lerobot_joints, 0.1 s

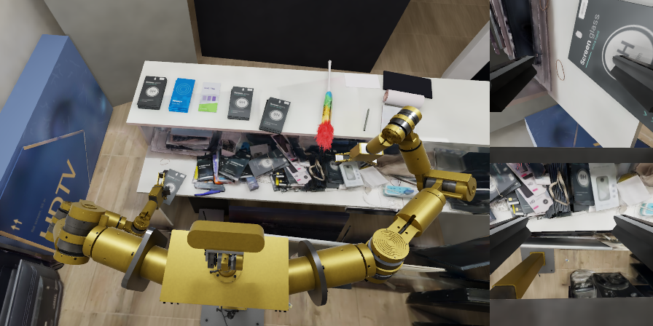R joints -19 28 61 -108 81 128 50, 431 -461 391, 22 0 -98, 0 -100 0, 91. L joints 68 45 7 -103 33 79 -30, 451 390 56, 80 0 -60, -60 -1 -80, 85. Camera -142 -37 1464, 45 1 -89, 7 -100 2
{"right_j1.pos": -18.6, "right_j2.pos": 28.1, "right_j3.pos": 60.9, "right_j4.pos": -108.1, "right_j5.pos": 81.3, "right_j6.pos": 128.3, "right_j7.pos": 49.6, "right_grip.pos": 100, "left_j1.pos": 67.7, "left_j2.pos": 44.9, "left_j3.pos": 7.1, "left_j4.pos": -103.3, "left_j5.pos": 33.1, "left_j6.pos": 78.7, "left_j7.pos": -30.5, "left_grip.pos": 94}

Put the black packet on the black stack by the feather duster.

{"right_j1.pos": -14.2, "right_j2.pos": 27.2, "right_j3.pos": 57.0, "right_j4.pos": -108.7, "right_j5.pos": 83.1, "right_j6.pos": 126.8, "right_j7.pos": 51.0, "right_grip.pos": 100, "left_j1.pos": 69.5, "left_j2.pos": 44.9, "left_j3.pos": 8.0, "left_j4.pos": -103.9, "left_j5.pos": 37.0, "left_j6.pos": 81.3, "left_j7.pos": -31.3, "left_grip.pos": 89}
